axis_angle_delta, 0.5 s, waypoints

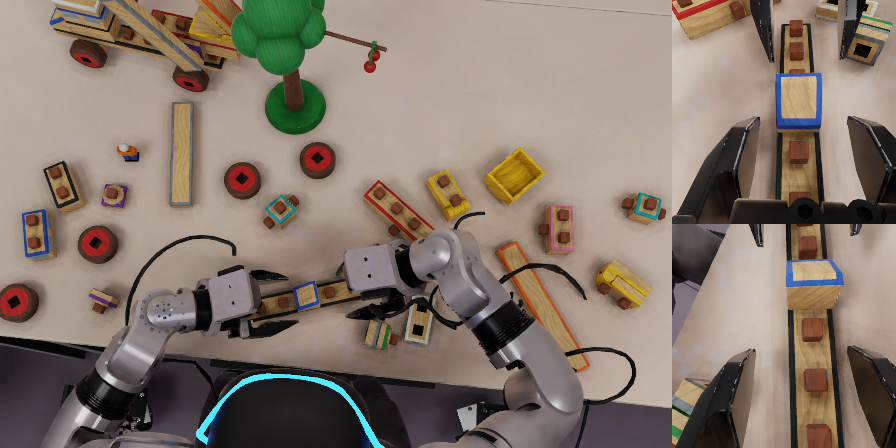R 226 -34 35, -23 69 -69, 95 30 -2, 53. L 207 46 53, 25 -83 -50, -96 -28 -2, 53. Camera 75 -31 917, 27 2 -96, 9 -100 0

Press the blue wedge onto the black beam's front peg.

right position: 0.7 0.2 0.0; rotation: -0.24 -0.90 0.35 1.5; gripper: 5.3
left rotation: 0.59 0.34 0.74 0.2; gripper: 5.3
